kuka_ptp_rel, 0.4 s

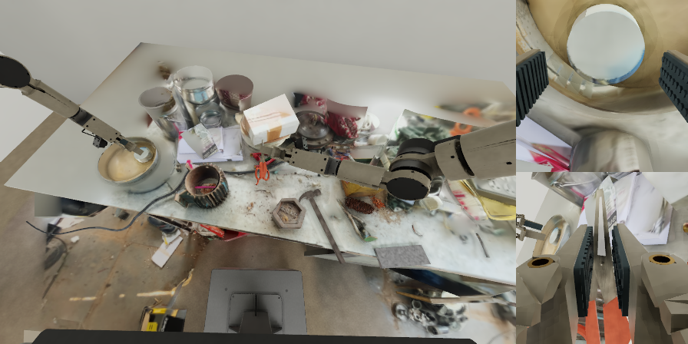R joints 41 87 114 91 -52 -40 44, 580 -21 183, 51 75 -41, 34 -62 -71, 11. L joints -28 56 -7 -48 92 -85 15, 656 462 74, 15 -8 -99, 50 87 0, 62. Base. Head 0 62. Camera 303 2 572, 47 0 -88, 2 -100 1

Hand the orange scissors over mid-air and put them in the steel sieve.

R: PTP_REL {A1 -12.07, A2 -4.68, A3 6.35, A4 -2.87, A5 -13.63, A6 -20.60, A7 4.65}
R: GRIP(0.0)
L: GRIP(61.9)
